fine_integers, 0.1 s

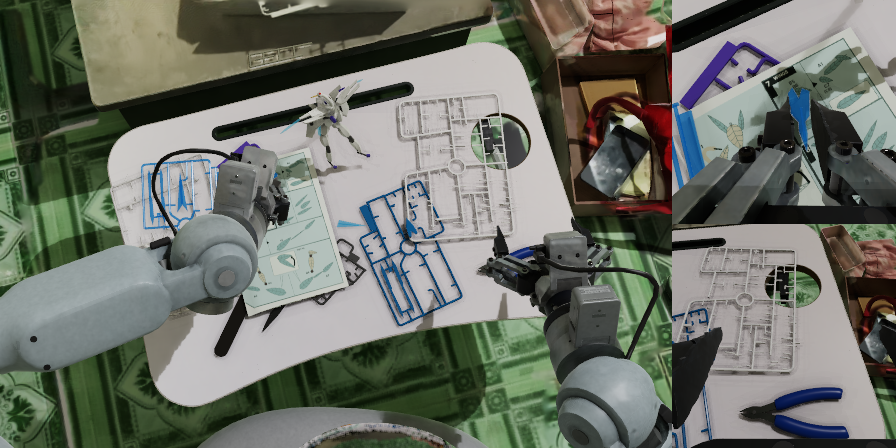R 413 -209 137, 79 12 -60, 16 -99 2, 92. L 482 143 24, 56 -10 -82, -17 -99 0, 13. Camera 124 25 1207, 25 2 -97, 7 -100 0
41319,-20879,13750,-27455,-2379,-13801,9220,48218,14286,2447,29356,-2479,9196,1251

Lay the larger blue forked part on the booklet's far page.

41319,-20879,13750,-27455,-2378,-13801,9220,48226,14734,1826,29382,-2449,9190,772
